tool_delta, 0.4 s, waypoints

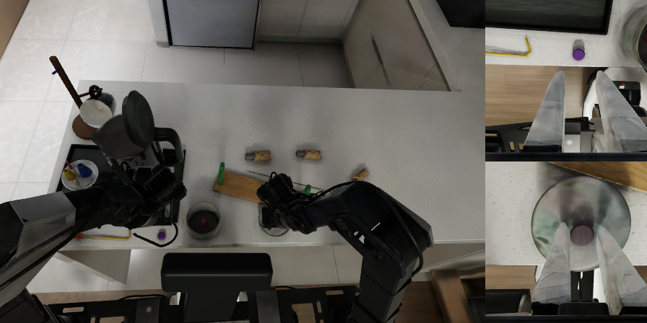R 167 820 280, -2 95 31, 100 1 5, 22. L -156 717 240, -5 96 29, 100 3 6, 25. Camera 871, 8 87 48, 100 -9 0

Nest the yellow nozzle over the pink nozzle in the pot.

R500500500500500500488 L516381462491496533501
